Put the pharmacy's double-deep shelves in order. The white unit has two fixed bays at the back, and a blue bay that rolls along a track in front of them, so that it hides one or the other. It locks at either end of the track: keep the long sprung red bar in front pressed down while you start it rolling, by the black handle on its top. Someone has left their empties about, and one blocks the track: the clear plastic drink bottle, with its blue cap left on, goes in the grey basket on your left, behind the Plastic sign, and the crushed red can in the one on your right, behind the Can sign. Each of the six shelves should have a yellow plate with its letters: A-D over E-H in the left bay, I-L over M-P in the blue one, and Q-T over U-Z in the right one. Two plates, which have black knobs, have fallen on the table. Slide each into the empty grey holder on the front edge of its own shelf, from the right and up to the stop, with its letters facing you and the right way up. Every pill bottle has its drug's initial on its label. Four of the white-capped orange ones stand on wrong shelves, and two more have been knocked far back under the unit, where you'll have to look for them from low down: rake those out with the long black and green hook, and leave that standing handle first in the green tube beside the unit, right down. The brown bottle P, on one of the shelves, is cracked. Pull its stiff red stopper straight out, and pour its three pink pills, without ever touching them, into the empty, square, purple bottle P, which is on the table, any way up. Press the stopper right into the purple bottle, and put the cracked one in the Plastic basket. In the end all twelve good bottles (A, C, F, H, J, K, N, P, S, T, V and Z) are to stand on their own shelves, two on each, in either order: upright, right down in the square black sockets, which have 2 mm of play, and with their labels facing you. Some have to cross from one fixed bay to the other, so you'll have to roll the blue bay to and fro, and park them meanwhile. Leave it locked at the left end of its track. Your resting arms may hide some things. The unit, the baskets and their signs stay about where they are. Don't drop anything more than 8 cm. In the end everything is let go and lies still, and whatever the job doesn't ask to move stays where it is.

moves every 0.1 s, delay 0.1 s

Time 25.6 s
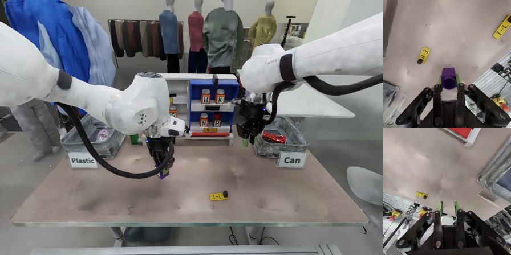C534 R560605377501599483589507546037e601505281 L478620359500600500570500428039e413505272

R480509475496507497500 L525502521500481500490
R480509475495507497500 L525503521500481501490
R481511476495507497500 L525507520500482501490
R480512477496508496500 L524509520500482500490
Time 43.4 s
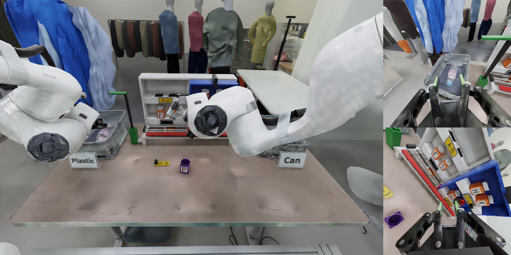C534 R508593401496553585545425549037e593507284 L398589395465534587593500537059e415506246

R485509494496490485500
R486509494495490485500
R486509495495490485500
R486509495495490485500
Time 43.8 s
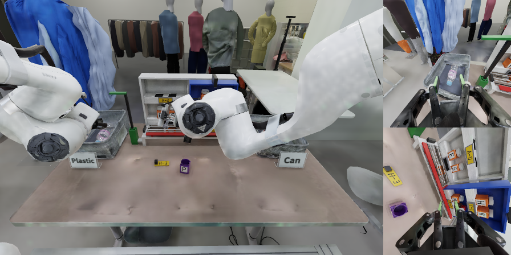C534 R502597398496559581519421558037e592508288 L398589395465534587593500537059e415506246

R486510495495490486500
R486509495495489486500
R486509495495489486500
R487509495495489486500
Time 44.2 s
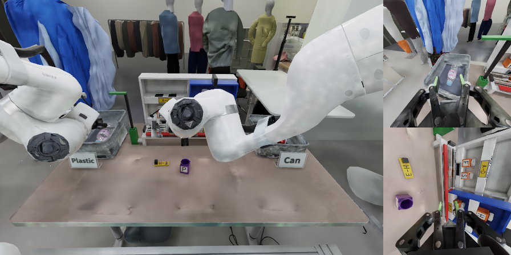C534 R496600396496565576491424564037e590510293 L398589395465534587593500537059e415506246

R486509494495488486500
R486509494495488487500
R487509495495488488500
R487509495495488487500
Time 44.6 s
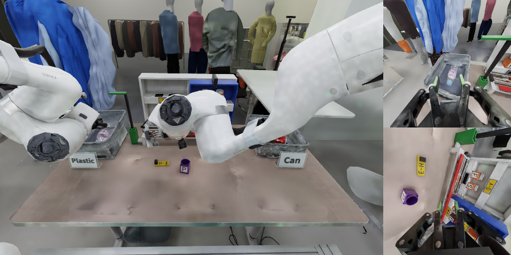C534 R490604392496570571464432565037e589512297 L398589395465534587593500537059e415506246

R487508495494487487500
R486508494494487488500
R487509495495487488500
R488510495495487488500
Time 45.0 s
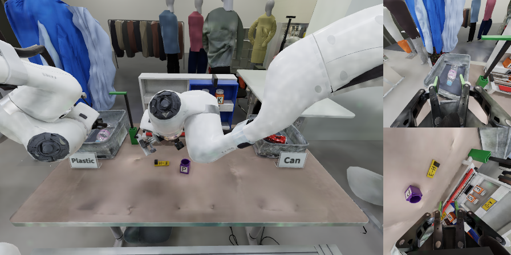C534 R484607390496576565440446559037e587515302 L398589395465534587593500537059e415506246

R486510495494486489500
R487508496494486489500
R488509495494486489500
R487510494494486490500
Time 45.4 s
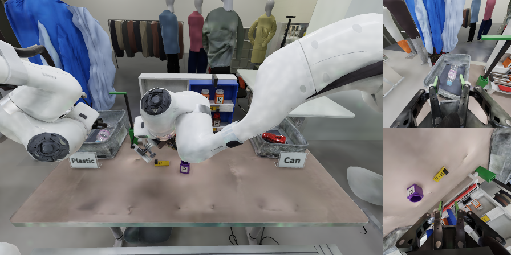C534 R479611387496581558421462547037e585518307 L398589395465534587593500537059e415506246

R487509495495486490500
R489510496495485490500
R488511495494485490500
R489511496494485491500
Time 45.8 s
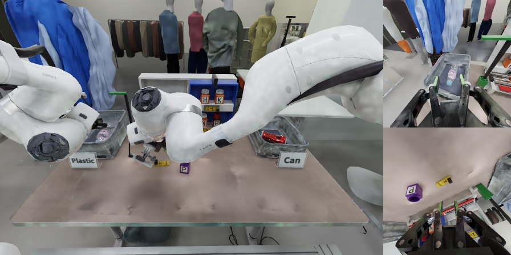C534 R473615384496586551407478530037e582522312 L398589395465534587593500537059e415506246

R490511496494485491500
R494507498496492495500
R495506499497493496500
R495507498497490495500
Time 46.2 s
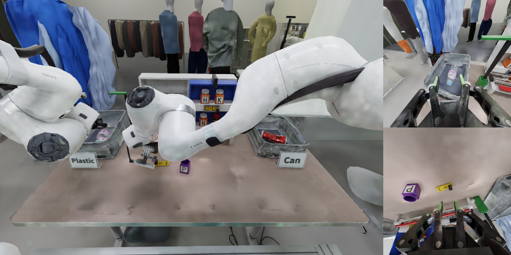C534 R470619383496589545402489514037e580527316 L398589395465534587593500537059e415506246

R494509497496491495500
R497504500497495497500
R497503499498495498500
R497505498498494497500
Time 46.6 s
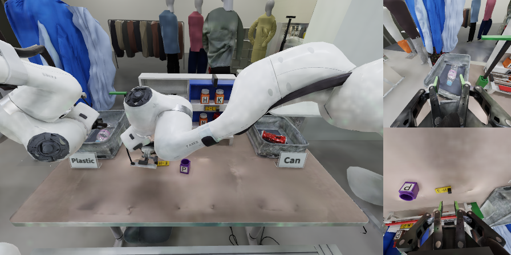C534 R468621382496591541400495503037e578529318 L398589395465534587593500537059e415506246

R496507498497493497500
R495506499497493496500
R497504499497494497500
R498503499498498498500
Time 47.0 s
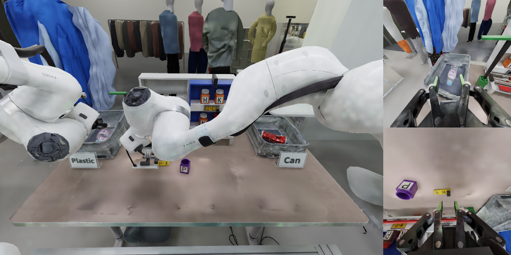C534 R466623381496592538400499493037e578531320 L398589395465534587593500537059e415506246

hold
hold
hold
hold
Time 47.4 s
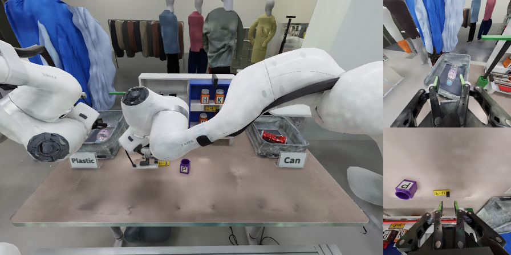C534 R466624381497593537400500492037e577532320 L398589395465534587593500537059e415506246

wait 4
R500510503
R499520505
R498517505
R498512505
R500508505
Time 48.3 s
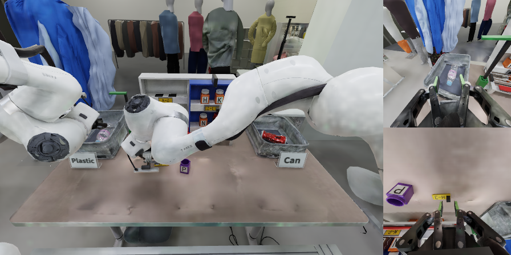C534 R466630382497593536400500492036e575535322 L398589395465534587593500537059e415506246

R500512505
R498511505
R498507505
R499505503
